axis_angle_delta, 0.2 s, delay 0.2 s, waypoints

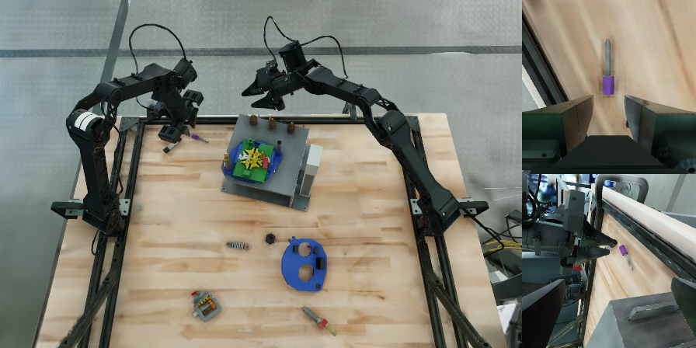R 382 62 113, -19 92 -34, 18 -31 -93, 79. L 317 257 44, -7 -17 -98, -92 40 0, 30. Camera -310 19 1023, 43 1 -90, 0 -100 -1

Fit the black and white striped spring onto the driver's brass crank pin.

right position: 0.0 0.0 0.0; rotation: 0.70 0.54 -0.46 0.5; gripper: 7.9
left position: -0.2 0.0 -1.4; rotation: -0.65 -0.41 0.64 0.9; gripper: 3.0
